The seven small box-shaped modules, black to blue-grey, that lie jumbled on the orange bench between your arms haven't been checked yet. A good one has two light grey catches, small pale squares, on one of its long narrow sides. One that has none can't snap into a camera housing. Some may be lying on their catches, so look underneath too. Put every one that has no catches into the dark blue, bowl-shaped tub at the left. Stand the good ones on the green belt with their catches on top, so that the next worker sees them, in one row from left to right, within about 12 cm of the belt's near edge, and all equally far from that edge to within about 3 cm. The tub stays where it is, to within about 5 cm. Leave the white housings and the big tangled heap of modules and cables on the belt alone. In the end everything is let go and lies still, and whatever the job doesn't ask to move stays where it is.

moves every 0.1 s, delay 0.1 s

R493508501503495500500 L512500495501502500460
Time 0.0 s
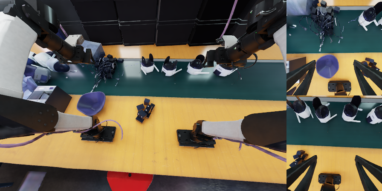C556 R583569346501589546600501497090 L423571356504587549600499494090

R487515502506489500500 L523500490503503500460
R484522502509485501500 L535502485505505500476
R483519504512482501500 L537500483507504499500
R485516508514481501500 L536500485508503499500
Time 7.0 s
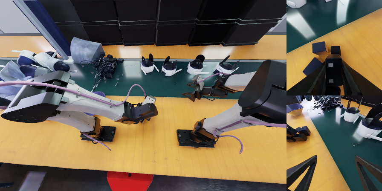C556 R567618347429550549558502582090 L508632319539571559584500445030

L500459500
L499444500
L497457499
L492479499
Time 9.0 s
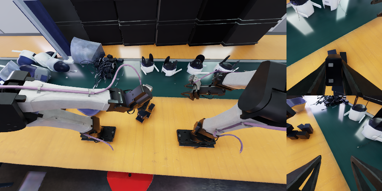C556 R562617345429557541550501587069 L500617328538574555582500443030

R477500481491488487500 L496500518496526504490
R477501479491487486500 L495502519496529504490
R479500482492489488500 L495500518497525503490
R479500481492489487500 L495500521497527503490
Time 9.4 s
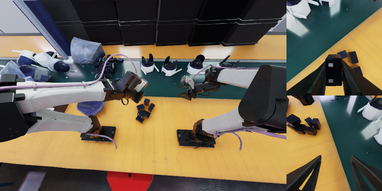C556 R554617341432568526535500593069 L493618338542579545573500432030

R478500480492489486500 L497500522497529503490
R481500483493491487500 L498500520497526503490
R480499482494490487500 L495502521498527503490
R481500482494490485500 L494504521497529503490
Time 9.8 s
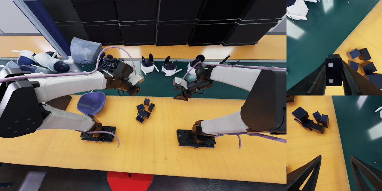C556 R546618337438577513521501598069 L488619347545582534560500420030

R484500484495492487500 L495504519497525503490
R481499484496490486500 L492507521498525503490
R482500483497490484500 L491509520498527503490
R484499486498492486500 L494509517497525502490
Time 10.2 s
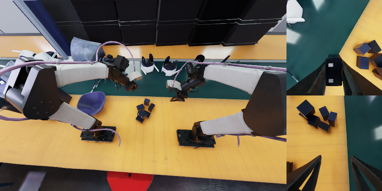C556 R538618333447585503508502600069 L483622355546586523544501410030

R483500484498491485500 L491513520498525503490
R483502484498491484500 L491517519497526504490
R486501486498492485500 L493515515497523503490
R484503485498491484500 L491522515497523503490
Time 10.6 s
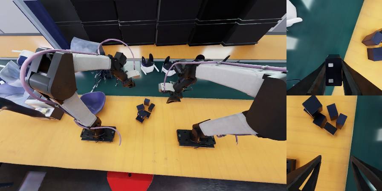C556 R530618329459591497493501600069 L478626364544589513527501404030

R485504485499491483500 L492526512497525503490
R488503487499493485500 L495524510497522502490
R487502486500492485500 L497531506498519501490
R488502487501492485500 L500536501498516501490
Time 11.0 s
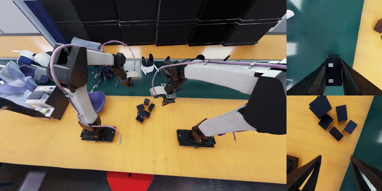C556 R523618325472596492480502598069 L473634370540592505509501400030

R488502488502492485500 L501538501498514501490
R483502485503489483500 L502529502498510500490
R482503484504487481500 L503515503500507499490
R478502483506485479500 L504504505501504498490
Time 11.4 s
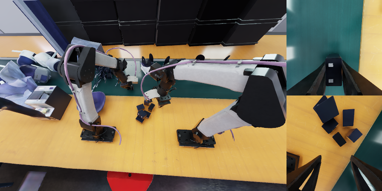C556 R516619321486599492468503595069 L472644369538593497498498400030

R478502482507485479500 L504502504501503498490
R480501483508485479500 L504502503500502498490
R482501484509485479500 L503502502
R485501486510486480500 L503502501
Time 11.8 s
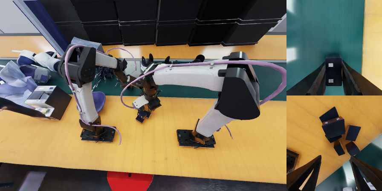C556 R504620315504600498449503586069 L473644370538592499496500400030

R489501488510488481500 L503502499
R494500490509490484500 L502502498
R497498493509492486500 L502501498
R500498494508494488500 L502500498
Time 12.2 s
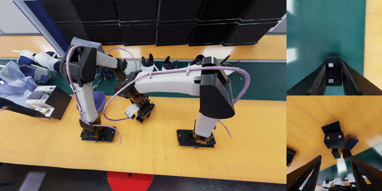C556 R496621310517598508437504578069 L473644370539592498495500400030

R501498495506495490500 L501499499
R502498495505495491500
R502498496505496491500
R501498495505496491500
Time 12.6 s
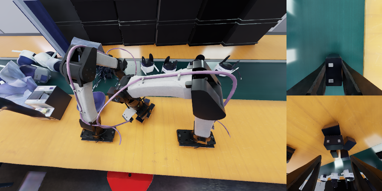C556 R494621309522597514433504574069 L473644370540592498495500400030

R501499495505496492500
R503499495504497492500
R506499497503498493500
R507498498502499494500
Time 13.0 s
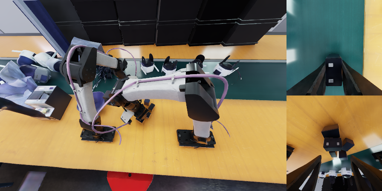C556 R491621308524595518430504571069 L473644370540592498495500400030

R508499498502500495500
R508499498502500495500
R507499498502500496500
R507499498502500496500
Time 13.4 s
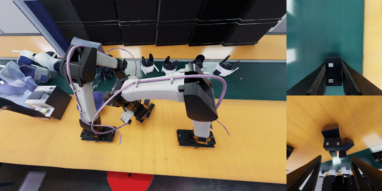C556 R491621308525595519430505571069 L473644370540592497495499400030

R506499498501499496500
R505500499501500497500
R504500500
hold
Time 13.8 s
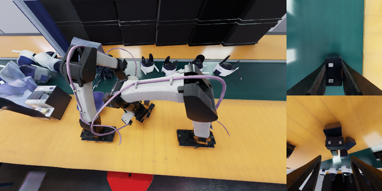C556 R493621308528594520430506571069 L473644370540592497495499400030

hold
hold
hold
R501508500500499500500 L500500500500500500522
R502514500 L500500500500500500522
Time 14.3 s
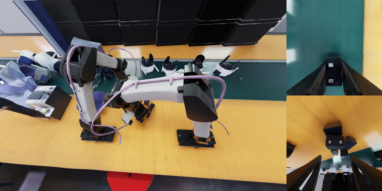C556 R493621308529594520430506571069 L473644370540592497495499400033

R502522499501498500500 L500487500500500500516
R500525500 L500475500
R497523501 L498461499500498498500
R495521501 L496451497501495496500
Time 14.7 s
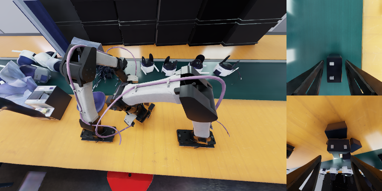C556 R496626307531593521430508571069 L473642370539592496495498400051

R494518502501499502500 L495446495501493495500
R495515501 L489448490501490493500
R495513501 L483453486500487491500
R497512500 L478458482499486490500
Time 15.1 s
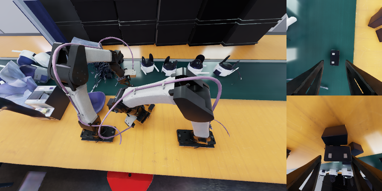C556 R495631307531593521429507570069 L471627371544590502502501400051

R497509500 L474465477498486490500
R498507500 L474470475498486490500
R498505501 L474474474499487490500
R498504501 L472475474500487489500
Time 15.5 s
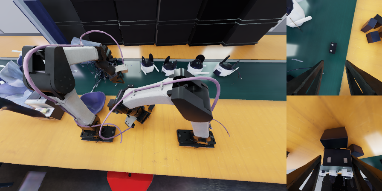C556 R495632307530593522429507570069 L461616366551586510518501402051

R499504500 L472476475502487489500
R499504500 L472478475502488489500
R499503500 L472481474503489489500
R499502500 L472483474503489489500
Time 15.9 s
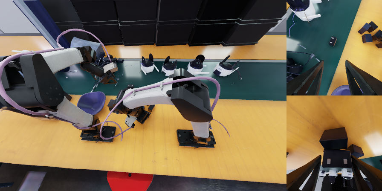C556 R495633307530593522429506570069 L449609360556580521535500406051

L472485474503490489500
R500501500500499500474 L472487474504491490500
R500500500500499499474 L472488474505491490500
R500500500500500499486 L475491473505492491500
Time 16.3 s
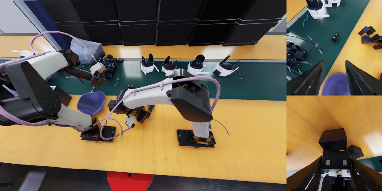C556 R494633307529593522429506570054 L436604355558574533550499413051

R500500500500500499491 L486493479505496493500
R500500500500500500491 L499496486504501495500
R500499500500500500491 L508498492503504497500
R500492499 L509499494502504497500
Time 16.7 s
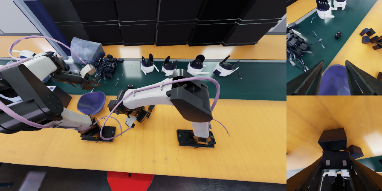C556 R495633307529593523429505570052 L429602350559570540557500418051

R500485499 L508500495501503498500
R500479499 L507500495
R499476500 L507500495
R500476500 L506500496
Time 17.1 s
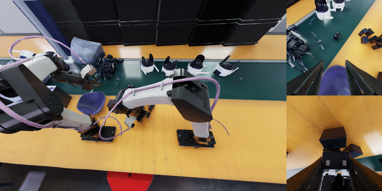C556 R494632307530593522429506570052 L430602350561569540555500417051

R501477500 L504499497
R502478500 L503499499
R501478500
R500477500
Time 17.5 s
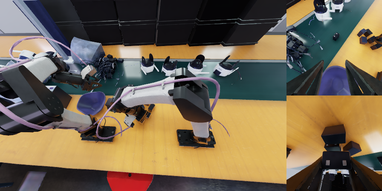C556 R494629307532592522429508570052 L431602349562568540555499416051

R500476500
R500478500
R500480500500500503490
R500482500500500503490
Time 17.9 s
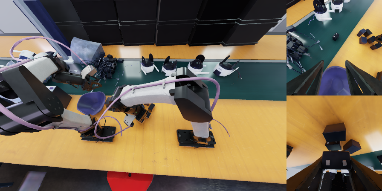C556 R495627307533592522429509570052 L431602349562568539554499416051

R499482500501500504490
R499483500501500504490
R499484500501500504490
R499486500501500504490
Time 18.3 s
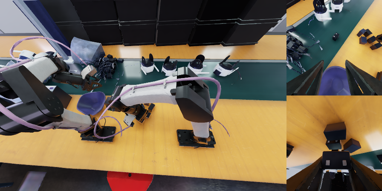C556 R495625307532592522429508570052 L431602349562568539554499416051

R499491500
R499497500
hold
hold
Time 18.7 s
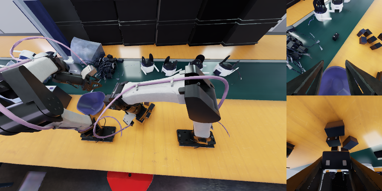C556 R494622307529593523429505570052 L431602349562568539554499416051

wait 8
R500501507497507502490
R499499514495513504490
R499499519494519507490
R502500522493524508490
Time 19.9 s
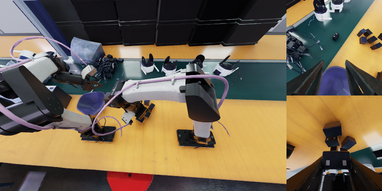C556 R493621309526594520432504573052 L431602349562568540554500416051

R504503520492526508490
R501503518492526509490
R498503518492526510490
R497503518493526511490
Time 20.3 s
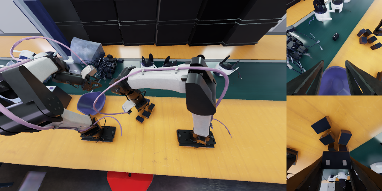C556 R494619317522597509451503587052 L431602349562568540554500416051

R496504519494527512490
R495505520495527513490
R493504521496527514490
R492502522497527515490
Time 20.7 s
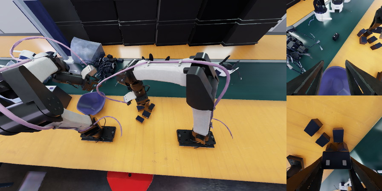C556 R495619324513599499474504596052 L431602349562568540554500416051

R492501521498527515490
R493500521499527516490
R494500522500527516490
R493497523502528517490
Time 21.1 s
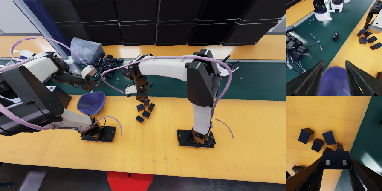C556 R494621331502600496498504600052 L431602349562568540554500416051

R491495525503528518490
R491495526504528518490
R491495527505528518490
R491495529506528517490
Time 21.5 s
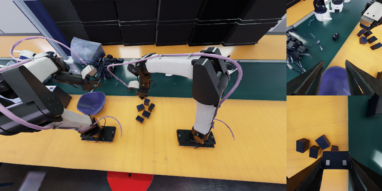C556 R494621337489599499523503597052 L431602349562568540554500416051

R490495530508528517490
R490494531509528517490
R490494532510528517490
R491493534511529517490
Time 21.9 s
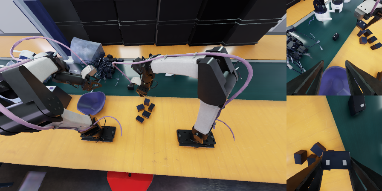C556 R494622343480598507546503589052 L431602349562568540554500416051

R492493537512529516490
R493493538514529516490
R494493539515529515490
R494492540516530515490
